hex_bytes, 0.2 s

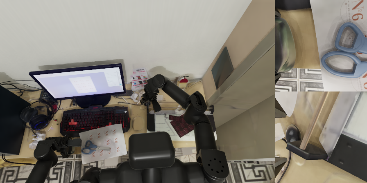R 50 1125 470, -8 99 9, -91 -4 -41, 73. L -479 1151 147, 1 100 0, 7 0 -100, 93. Camera 1166, -2 90 44, 100 2 0

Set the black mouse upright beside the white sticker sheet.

8127FF8828008008005408018028498008008003F0
